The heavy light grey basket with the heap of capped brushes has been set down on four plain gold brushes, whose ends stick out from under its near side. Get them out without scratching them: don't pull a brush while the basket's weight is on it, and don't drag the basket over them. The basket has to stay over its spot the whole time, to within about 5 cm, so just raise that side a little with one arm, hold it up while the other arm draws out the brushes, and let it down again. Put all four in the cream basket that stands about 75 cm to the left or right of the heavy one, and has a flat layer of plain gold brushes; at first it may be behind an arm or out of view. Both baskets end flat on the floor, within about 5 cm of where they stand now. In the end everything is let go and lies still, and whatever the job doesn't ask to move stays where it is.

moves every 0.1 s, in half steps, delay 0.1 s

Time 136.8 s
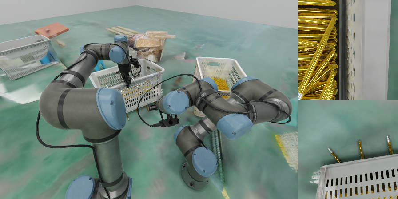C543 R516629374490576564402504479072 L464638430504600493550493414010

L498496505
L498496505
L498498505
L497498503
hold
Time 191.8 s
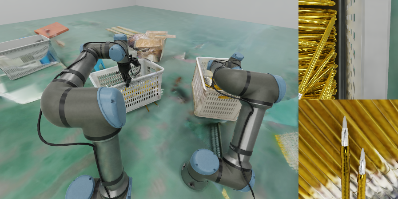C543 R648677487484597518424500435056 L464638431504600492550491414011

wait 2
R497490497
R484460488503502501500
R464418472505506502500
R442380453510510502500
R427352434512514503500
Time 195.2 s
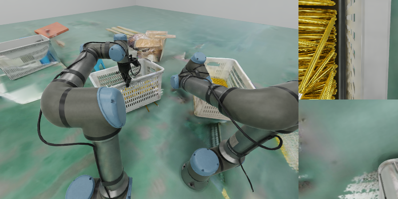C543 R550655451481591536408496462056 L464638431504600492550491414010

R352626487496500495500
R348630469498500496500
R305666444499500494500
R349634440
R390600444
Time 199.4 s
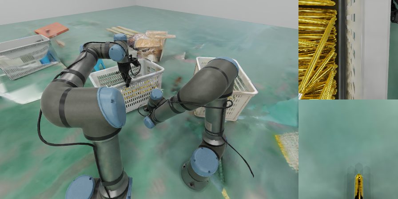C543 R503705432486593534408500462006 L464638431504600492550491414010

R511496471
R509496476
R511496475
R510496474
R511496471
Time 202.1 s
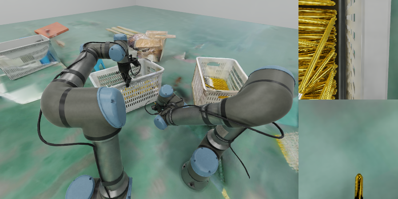C543 R523684419491594533403499475006 L464638431504600492550491414010

R649334495500488504493
R638348476502490504493
R614378467503492503493
R573422472
R533464485
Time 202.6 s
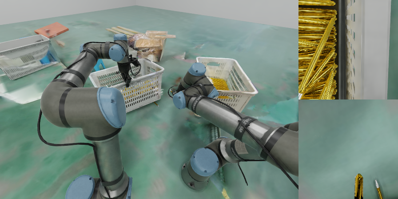C543 R553652416486594532405497468006 L464638431504600492550491414010

R507490497
hold
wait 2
R503492507
R521474528
R545450557
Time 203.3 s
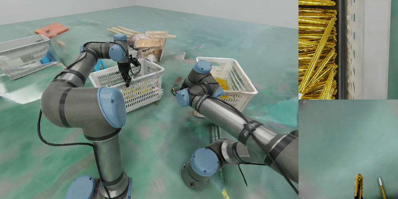C543 R556648416486593533405497468006 L464638431504600492550491414010

R576428582499504498493
R604414602
R635406613500506496493
R665404615501506497493
R686412604501506497493
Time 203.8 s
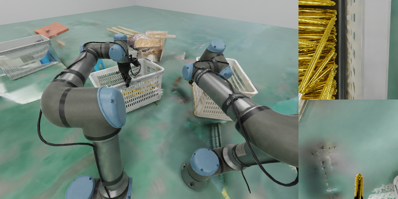C543 R578629436488593534405499470006 L464638431504600492550491414011

R701422588501506497493
R698434567503504497493
R681448549503504497493
R646464529
R594480515
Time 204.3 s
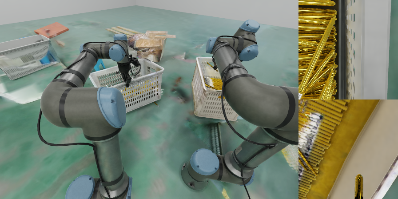C543 R620613453492593536403501474006 L464638431504600492550491414010

R542494506
R510502502
hold
hold
hold
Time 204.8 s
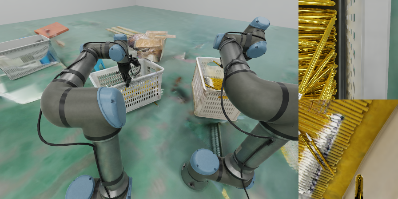C543 R629611454492593536403501474006 L464638431504600492550491414010

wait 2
R503516512499498498493
R517556543497488497493
R536618580491476495493
R550676609489462494493
R557716615486456493493
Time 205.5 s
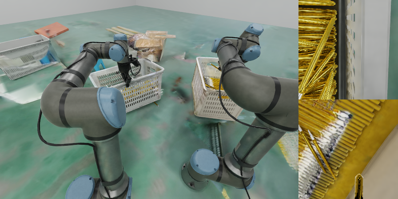C543 R633625464490594532406502465006 L464638431504600492550491414010

R560736605487454495493
R554734583488458497493
R541700558491464500493
R525634533494476501493
R511560515498488501493
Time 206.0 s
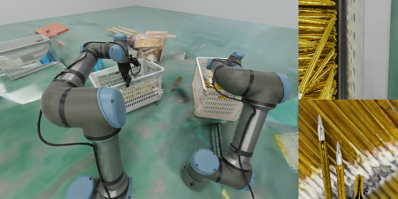C543 R645674483485597519423500437006 L464638431504600492550491414010

R503514503
hold
hold
hold
hold
R500500500500500500540
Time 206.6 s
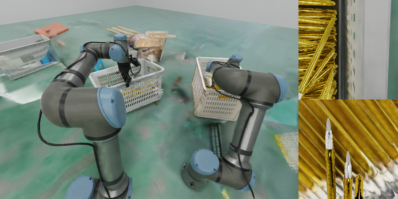C543 R646679484484597518425500434006 L464638431504600492550491414010

R500500500500500500540
R500492500500500500540
R500484500500500500539
R500484500500500500527
R501488502500500500515
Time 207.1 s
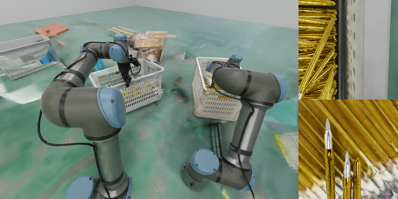C543 R645678484484597518425500434047 L464638431504600492550491414011

R501496502
hold
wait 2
R494486496502502499500
R478444486504506500500
R454386470508512499500
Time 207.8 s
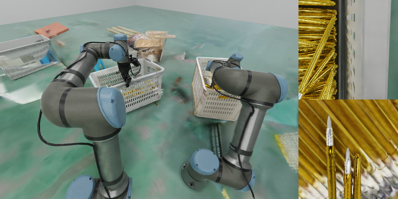C543 R645676484484597518424500435056 L464638431504600492550491414010

R432332449512518501500
R412304425516522502500
R403288399517526503500
R396290378519526504500
R399304361518526507500
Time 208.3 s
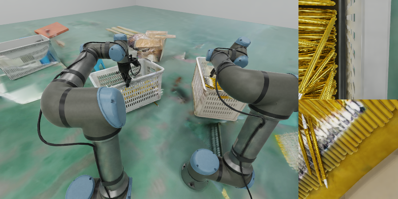C543 R628636469487594531415505448056 L464638431504600492550491414010

R404330352519524509500
R416360355517524510500
R432396371517520510500
R449428396513516510500
R468458433509508505500
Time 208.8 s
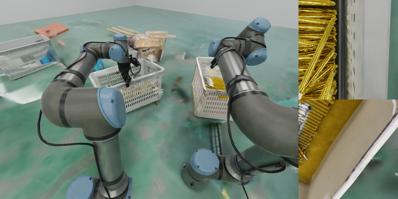C543 R608602438487588546407505465056 L464638431504600492550491414010

R484482470
R497496493
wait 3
R493510510
R474536536498498501500
R446578572496494502500
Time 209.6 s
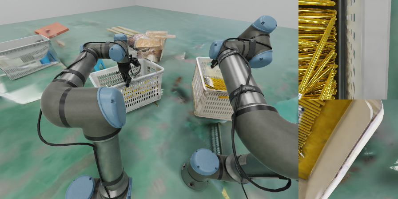C543 R605600433487586549406504467056 L464638431504600492550491414010

R413620600492490501500
R380656614492486501500
R347686614489484500500
R321710599491484500500
R302722572490484498500
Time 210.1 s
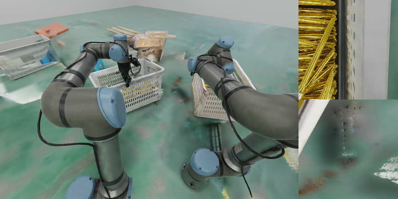C543 R580631456482589542409501458056 L464638431504600492550491414010

R297726540490484498500
R303718509490482498500
R318704480492484497500
R343678462494486496500
R374648453496488495500
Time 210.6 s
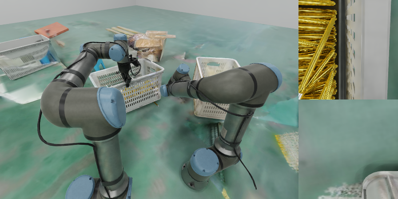C543 R536680461478592534415500447056 L464638431504600492550491414010

R408610455497490497500
R444568468497494497500
R477530484
R496508495
hold
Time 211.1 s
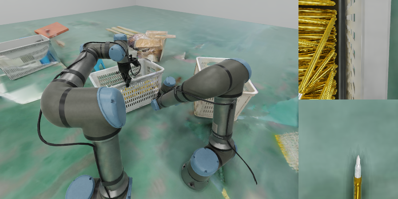C543 R520698454479593530419500442056 L464638431504600492550491414010

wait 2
R499512503
R498524505
R497522503
R497520503
R496524506501498502500
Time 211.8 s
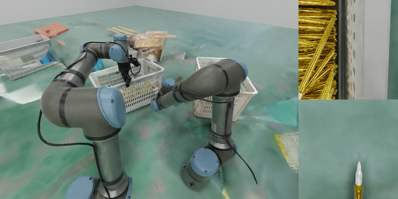C543 R520702454479593530418500442056 L464638431504600492550491414010

R497522503
R497518503
R497514503
R496518506
R494514507
